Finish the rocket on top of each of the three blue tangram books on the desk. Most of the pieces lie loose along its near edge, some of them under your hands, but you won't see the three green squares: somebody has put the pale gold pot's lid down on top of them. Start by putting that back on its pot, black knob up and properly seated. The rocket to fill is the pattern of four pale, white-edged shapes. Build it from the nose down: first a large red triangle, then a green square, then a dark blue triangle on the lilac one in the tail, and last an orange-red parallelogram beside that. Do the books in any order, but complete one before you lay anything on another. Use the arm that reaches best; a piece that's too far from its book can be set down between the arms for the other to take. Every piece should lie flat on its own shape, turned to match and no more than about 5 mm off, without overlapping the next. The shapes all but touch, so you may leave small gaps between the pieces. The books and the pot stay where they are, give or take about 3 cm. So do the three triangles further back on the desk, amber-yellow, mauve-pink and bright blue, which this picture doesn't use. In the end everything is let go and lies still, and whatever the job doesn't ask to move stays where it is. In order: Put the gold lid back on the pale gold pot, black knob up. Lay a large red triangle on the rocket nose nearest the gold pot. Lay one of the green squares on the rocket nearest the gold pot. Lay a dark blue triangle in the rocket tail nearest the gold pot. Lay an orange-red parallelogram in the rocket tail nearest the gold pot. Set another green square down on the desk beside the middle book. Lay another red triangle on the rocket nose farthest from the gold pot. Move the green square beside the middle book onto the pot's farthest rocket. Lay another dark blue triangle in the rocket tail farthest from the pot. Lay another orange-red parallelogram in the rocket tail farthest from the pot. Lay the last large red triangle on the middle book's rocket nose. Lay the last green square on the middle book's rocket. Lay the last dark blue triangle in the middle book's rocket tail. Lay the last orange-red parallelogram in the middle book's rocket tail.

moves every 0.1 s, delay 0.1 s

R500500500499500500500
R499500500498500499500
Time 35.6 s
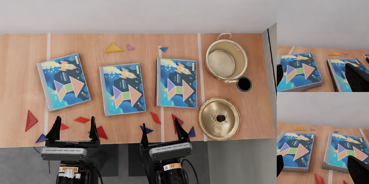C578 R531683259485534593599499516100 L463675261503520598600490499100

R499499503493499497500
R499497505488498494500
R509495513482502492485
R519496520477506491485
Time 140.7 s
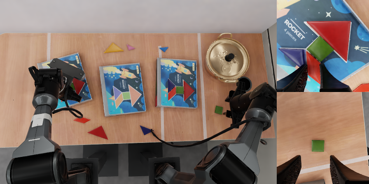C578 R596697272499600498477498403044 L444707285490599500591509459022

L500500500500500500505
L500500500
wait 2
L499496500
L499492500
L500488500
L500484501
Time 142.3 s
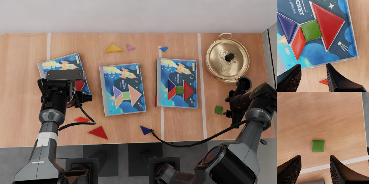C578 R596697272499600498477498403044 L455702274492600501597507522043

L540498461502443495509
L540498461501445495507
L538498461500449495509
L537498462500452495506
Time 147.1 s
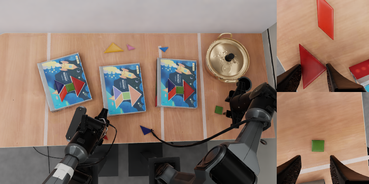C578 R596697272499600498477498403044 L478712251499600498531502595040

L519460521500520500500
L531468532500532499500
L542481543500543499500
L548490549500548499500
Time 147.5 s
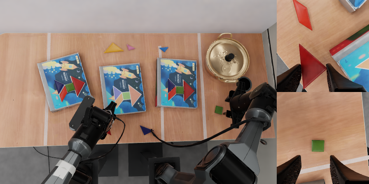C578 R596697272499600498477498403044 L486702260499600498556502583040

L551494552499550499500
L552495553499550499500
L548495549499545499500
L544495545499541498500
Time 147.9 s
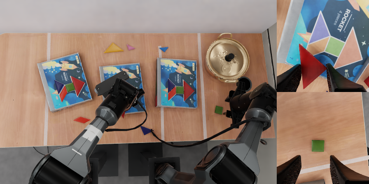C578 R596697272499600498477498403044 L503702278498600497591503541040

L530498531500529499500
L519500519500519499500
L509501508500509499500
L504500504500504499500
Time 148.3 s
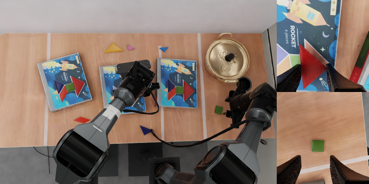C578 R596697272499600498477498403044 L510704285498600496598503517040

L503497502
L503495503
L503495503
L503495503
L503494503
L503494503
L502494503
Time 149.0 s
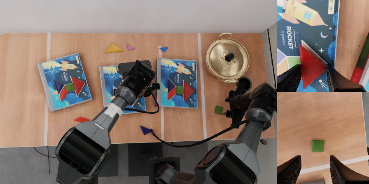C578 R596697272499600498477498403044 L511705285498600495599502516040

L501495502
L501497501
L500497501
L500497501
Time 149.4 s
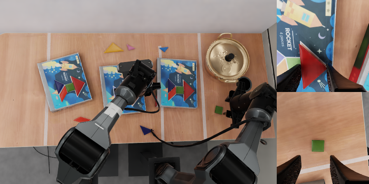C578 R596697272499600498477498403044 L511704286499600496599502516040

L500498500
hold
hold
hold
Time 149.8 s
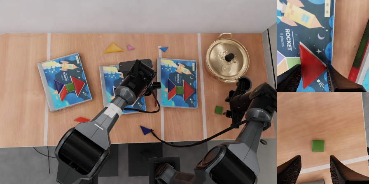C578 R596697272499600498477498403044 L511704286499600496599501516040

hold
L500502499
L500504498
L501507497
L501510497500499501500
L501510497
L502509499
L501508500
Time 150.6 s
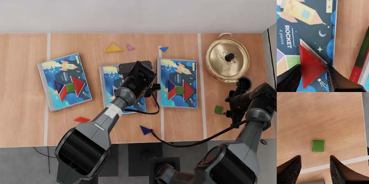C578 R596697272499600498477498403044 L511705285499600495599502516040

L501507500
L500507500
L500506500
L500506500
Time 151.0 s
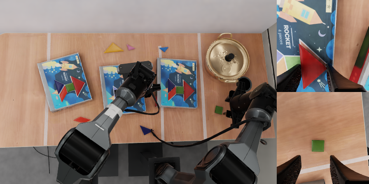C578 R596697272499600498477498403044 L511705285499600496599502516040

L500506500
L500505500
L500504500
hold
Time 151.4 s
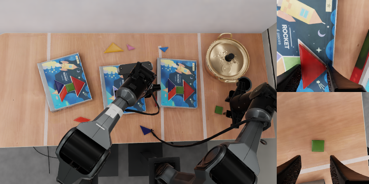C578 R596697272499600498477498403044 L512707285499600495599502517040

hold
hold
hold
L500500500500500500514
L499500500500500500508
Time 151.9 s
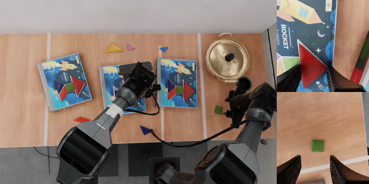C578 R596697272499600498477498403044 L512707285499600495599502517042

L499500500
hold
hold
hold
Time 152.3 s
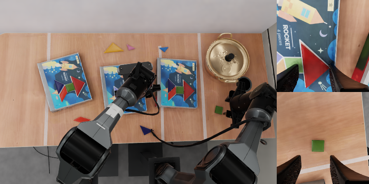C578 R595697272499600498477498403044 L511707285499600496599502517048

hold
R500501500 L500495501
R500503500 L500491501
R500513500 L500487501501500499500
R500522500 L500484501503500498500
R501531501 L487468499506501498500
R501536501 L475455497507503499500
R501529501 L449454493510504502500
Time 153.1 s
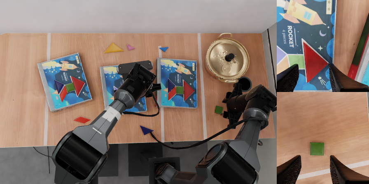C578 R595705272498600498477498403044 L510699285501600501599499516048

R501520501 L429460490512505504500
R501510501 L415476487513503506500
R501505501 L411487487514502506500
R500504501 L411494489515500505500
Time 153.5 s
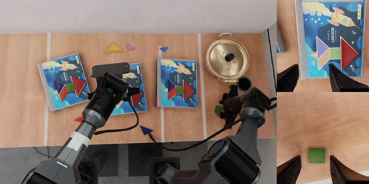C578 R595709272499600498477498403044 L484689280497599513599501514048

R500504500 L412496491516498504500
R500503500 L421496492516497503500
L429496493515497502500
L453498496511499501500
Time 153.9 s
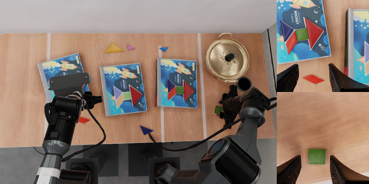C578 R595710272499600498477498403044 L456689276493596528598502519048

L473501499508500500500
L490503502505500499500
L497504502503500499500
L500501503
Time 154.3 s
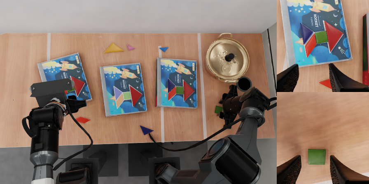C578 R595710272499600498477498403044 L450691275493594533598501519048

L500499502
L500498502
L500498502
L500498502
L500498502
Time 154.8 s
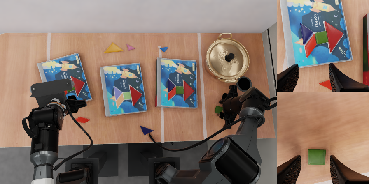C578 R595710272499600498477498403044 L450691276493594533598501519048

L500498502
L500499501
hold
hold
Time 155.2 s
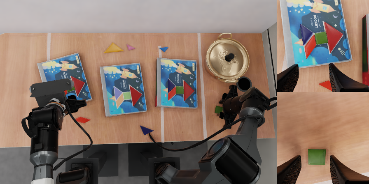C578 R595710272499600498477498403044 L450691276493594534598500519048

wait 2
R500503500
R500505500500501500500
R500507500
R500506500
R500505500
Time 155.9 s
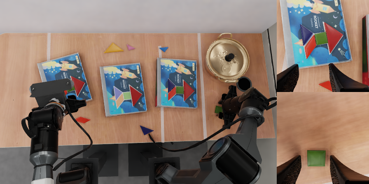C578 R595712272499600498476498403044 L450691276493594534598500519048

R500504500
R500504500
R500504500
R500502500
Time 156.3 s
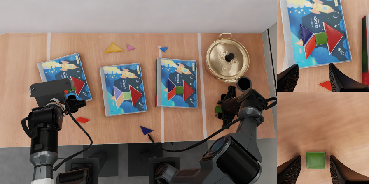C578 R595713272499600498476498403044 L450691276493594534598500519048

hold
hold
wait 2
R500501500501500500477
R500501500500500500477
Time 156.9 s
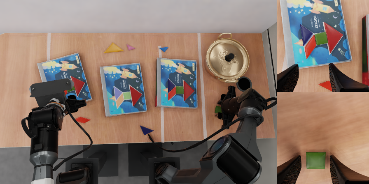C578 R596713272499600499476498403033 L450691276493594534598500519048

R499501499500500501488
R499501499500500501493
R499501499500500501493
R499501499500501501493
R499496499
R499490499
